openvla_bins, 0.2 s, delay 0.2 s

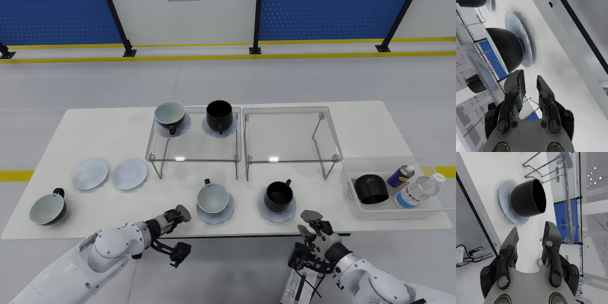R 224 201 693, -43 -46 78, 20 -89 -41, 49. L -140 204 759, 62 -13 78, -49 71 51, 22. Camera 780, -2 -57 -82

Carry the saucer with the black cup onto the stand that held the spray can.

114 132 131 129 131 114 89 128 128 128 128 128 128 46
